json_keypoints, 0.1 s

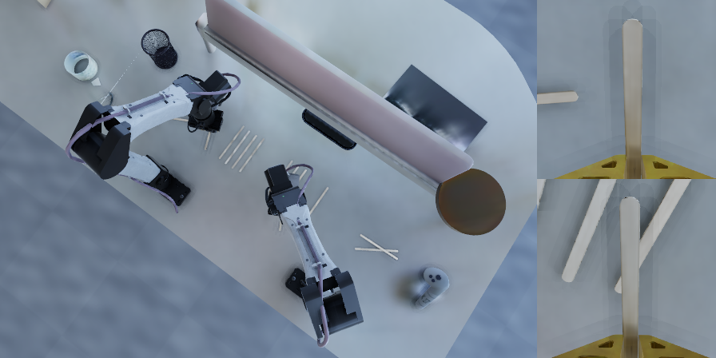R 166 -66 41, -2 -1 -100, 44 -90 0, 5. L 239 278 43, -4 -1 -100, 38 -92 -1, 5. Camera 124 -43 964, 9 7 -99, 58 -81 -1
{"right": {"points": [168.2, -64.5, 160.5, 160.2, -55.0, 40.5, 171.2, -77.2, 40.6]}, "left": {"points": [243.3, 279.3, 163.2, 243.8, 266.9, 43.2, 234.2, 289.9, 43.4]}}

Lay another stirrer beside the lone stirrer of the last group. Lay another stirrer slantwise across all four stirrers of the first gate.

{"right": {"points": [180.1, -88.0, 176.2, 176.4, -77.1, 56.3, 183.9, -95.6, 56.1]}, "left": {"points": [246.9, 259.3, 177.8, 249.3, 250.3, 57.8, 246.4, 270.1, 57.9]}}
